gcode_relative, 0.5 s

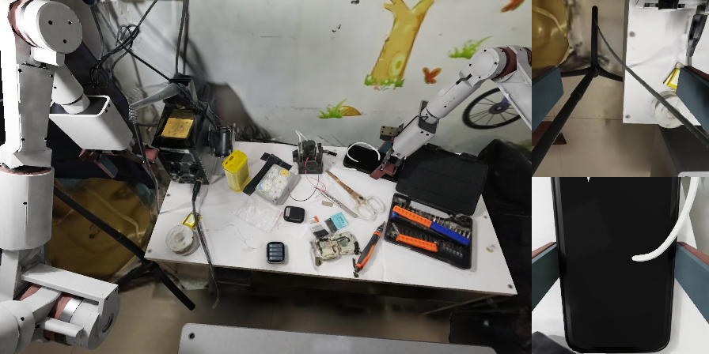R 615 -134 5, 8 22 -97, 94 -34 0, 74. L 477 405 128, 2 0 -100, -1 -100 0, 78. Camera 191 102 583, 54 7 -84, 7 -100 -4

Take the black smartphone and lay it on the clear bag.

T1 G91 G1 X8.6 Y29.1 Z17.5 A8.2 B-2.5 C-0.2 S61.6
T2 G91 G1 X-60.3 Y-5.9 Z-10.6 A0.4 B4.7 C-2.2 S78.2
